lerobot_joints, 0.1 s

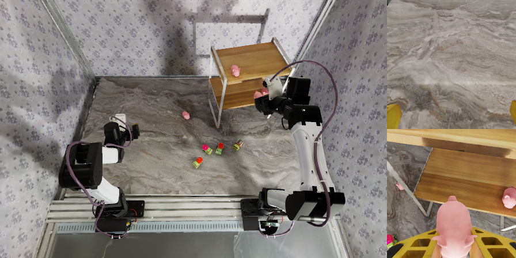R joints -4 70 77 -48 -21 -18, 344 -267 311, 72 31 -61, 40 -92 0, 22. L joints 2 90 22 40 1 1, 378 329 70, 87 5 -48, 5 -100 -1, 93. Camera -167 0 959, 51 -1 -86, -1 -100 0
{"right_j1.pos": -3.9, "right_j2.pos": 70.2, "right_j3.pos": 76.8, "right_j4.pos": -47.5, "right_j5.pos": -21.4, "right_j6.pos": -18.5, "right_grip.pos": 23, "left_j1.pos": 2.4, "left_j2.pos": 90.2, "left_j3.pos": 22.0, "left_j4.pos": 39.7, "left_j5.pos": 1.0, "left_j6.pos": 1.0, "left_grip.pos": 100}

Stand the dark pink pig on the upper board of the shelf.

{"right_j1.pos": -6.4, "right_j2.pos": 79.2, "right_j3.pos": 98.7, "right_j4.pos": -61.3, "right_j5.pos": -16.4, "right_j6.pos": -14.6, "right_grip.pos": 19, "left_j1.pos": 2.4, "left_j2.pos": 90.2, "left_j3.pos": 22.0, "left_j4.pos": 39.7, "left_j5.pos": 1.0, "left_j6.pos": 1.0, "left_grip.pos": 100}
